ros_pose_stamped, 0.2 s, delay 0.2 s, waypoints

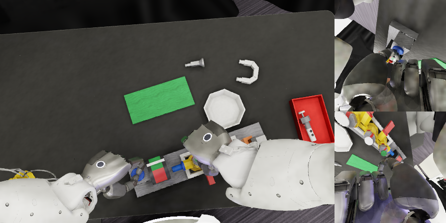R 328 -73 158, -5 1 -100, -96 -29 5, 0, tips -42 -95 190, -41 -99 190, -28 -76 99, -8 -78 92, 10 -84 81. L 295 75 78, -14 -48 -87, 96 -28 0, 0, tips -36 96 191, -36 101 191, -19 77 101, 2 79 94, 19 86 84. Camera 241 7 956, 25 -2 -97, -10 -100 0
right_pose: {position: {x: 0.3278, y: -0.0732, z: 0.1576}, orientation: {x: 0.803, y: -0.595, z: -0.025, w: 0.010}}
right_gripper: {position: 0.0000}
right_thumb: {thumb_x: -0.0421, thumb_y: -0.0953, thumb_z: 0.1898}
right_index: {index_x: -0.0411, index_y: -0.0985, index_z: 0.1899}
right_middle: {middle_x: -0.0278, middle_y: -0.0762, middle_z: 0.0992}
right_ring: {ring_x: -0.0078, ring_y: -0.0780, ring_z: 0.0924}
right_little: {little_x: 0.0102, little_y: -0.0841, little_z: 0.0813}
left_pose: {position: {x: 0.2950, y: 0.0753, z: 0.0778}, orientation: {x: 0.774, y: 0.578, z: -0.206, w: 0.156}}
left_gripper: {position: 0.0000}
left_thumb: {thumb_x: -0.0357, thumb_y: 0.0962, thumb_z: 0.1905}
left_index: {index_x: -0.0363, index_y: 0.1015, index_z: 0.1915}
left_middle: {middle_x: -0.0186, middle_y: 0.0775, middle_z: 0.1011}
left_ring: {ring_x: 0.0015, ring_y: 0.0794, ring_z: 0.0944}
left_little: {little_x: 0.0195, little_y: 0.0858, little_z: 0.0837}

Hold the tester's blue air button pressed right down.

right_pose: {position: {x: 0.3292, y: -0.0643, z: 0.1637}, orientation: {x: 0.874, y: -0.486, z: -0.013, w: -0.010}}
right_index: {index_x: -0.0410, index_y: -0.0985, index_z: 0.1899}
left_pose: {position: {x: 0.2952, y: 0.0762, z: 0.0772}, orientation: {x: 0.771, y: 0.583, z: -0.206, w: 0.155}}
left_thumb: {thumb_x: -0.0357, thumb_y: 0.0961, thumb_z: 0.1906}
left_index: {index_x: -0.0363, index_y: 0.1013, index_z: 0.1913}
